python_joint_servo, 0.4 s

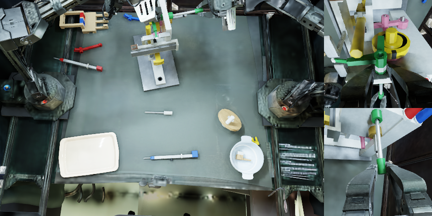R joints -43 -18 23 -144 -40 94, 218 -105 290, 19 77 -60, 84 18 51, 12. L joints 25 10 -24 -3 87 -169, 189 33 293, 8 -27 -96, 97 23 1, 18. Camera -303 -5 972, 27 2 -96, 4 -100 -1
right.servo_j([-0.751, -0.321, 0.404, -2.516, -0.706, 1.643])
right.gripper.move(0.012)
left.servo_j([0.445, 0.177, -0.428, -0.048, 1.510, -2.953])
left.gripper.move(0.018)

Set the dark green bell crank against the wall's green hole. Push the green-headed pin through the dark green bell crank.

right.servo_j([-0.737, -0.313, 0.394, -2.531, -0.701, 1.664])
right.gripper.move(0.000)
left.gripper.move(0.000)
